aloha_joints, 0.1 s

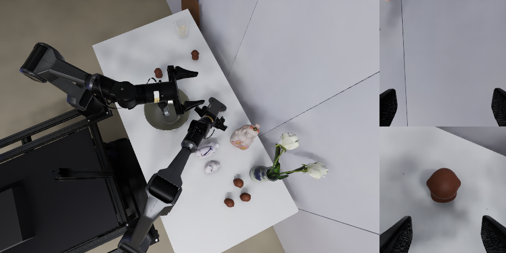R joints 36 135 -105 -18 25 20, 499 34 73, 55 30 -78, 48 -88 0, 64. L joints -45 89 -74 81 33 92, 408 65 375, 95 -20 -23, 21 98 1, 88. Camera 279 -163 953, 10 21 -97, 91 -41 0
[-0.782, 1.545, -1.284, 1.419, 0.582, 1.608, 0.88, 0.623, 2.356, -1.828, -0.318, 0.440, 0.353, 0.64]

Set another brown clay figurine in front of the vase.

[-0.782, 1.545, -1.284, 1.419, 0.582, 1.608, 0.89, 0.621, 2.372, -1.825, -0.400, 0.371, 0.438, 0.65]
